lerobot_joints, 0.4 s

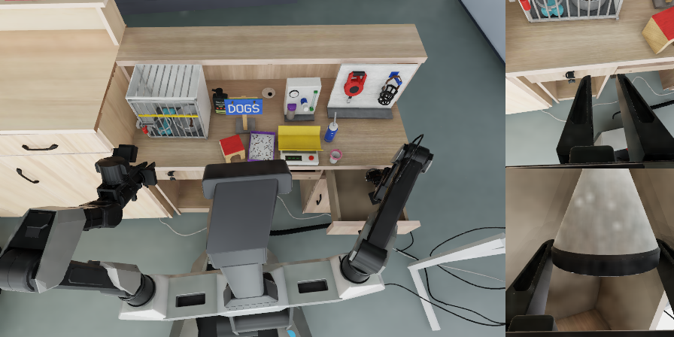R joints -35 156 -39 -63 -8 -45, 264 -575 -77, 27 -45 -85, 6 -88 48, 74. L joints -11 81 -21 -33 0 0, 315 266 265, 82 -18 -55, -19 -98 4, 20. Camera -109 -16 997, 46 -3 -89, -10 -100 -2
{"right_j1.pos": -35.5, "right_j2.pos": 155.9, "right_j3.pos": -39.2, "right_j4.pos": -62.7, "right_j5.pos": -7.9, "right_j6.pos": -44.8, "right_grip.pos": 70, "left_j1.pos": -11.1, "left_j2.pos": 80.5, "left_j3.pos": -21.1, "left_j4.pos": -33.1, "left_j5.pos": 0.0, "left_j6.pos": 0.1, "left_grip.pos": 19}

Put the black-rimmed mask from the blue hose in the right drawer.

{"right_j1.pos": -35.1, "right_j2.pos": 159.5, "right_j3.pos": -40.4, "right_j4.pos": -65.4, "right_j5.pos": -8.0, "right_j6.pos": -44.9, "right_grip.pos": 31, "left_j1.pos": -11.1, "left_j2.pos": 80.5, "left_j3.pos": -21.1, "left_j4.pos": -33.1, "left_j5.pos": 0.0, "left_j6.pos": 0.1, "left_grip.pos": 19}
